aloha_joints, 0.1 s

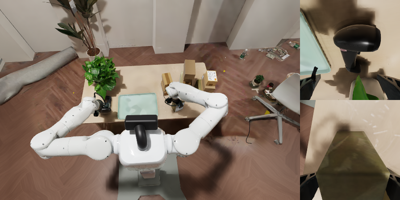R joints 6 -42 -29 -99 -4 29 68, 429 -258 104, 10 -24 -96, 91 40 0, 75. L joints 143 -3 -122 -119 77 -38 -28, 398 340 142, 50 -5 -87, 8 100 -1, 82. Camera -199 -46 1256, 49 1 -87, 0 -100 -2
[2.488, -0.057, -2.134, -2.077, 1.338, -0.663, -0.491, 1.00, 0.100, -0.724, -0.508, -1.725, -0.075, 0.511, 1.190, 0.92]

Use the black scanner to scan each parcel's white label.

[2.498, -0.027, -2.120, -2.062, 1.331, -0.629, -0.482, 1.00, 0.109, -0.723, -0.508, -1.730, -0.072, 0.512, 1.196, 0.93]
